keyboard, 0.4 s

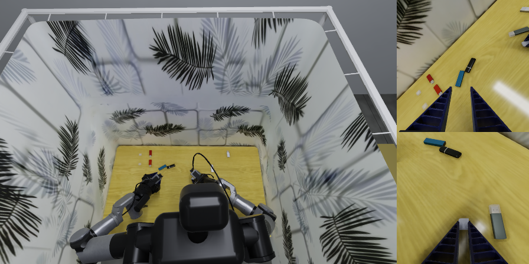R -37 1412 478, -56 68 47, 65 0 76, 16. L -246 1303 466, 35 52 78, 69 42 -59, 33. Camera 1422, 0 86 51, 100 0 0

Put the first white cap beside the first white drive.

R> d22 r38 w21 e4 x16
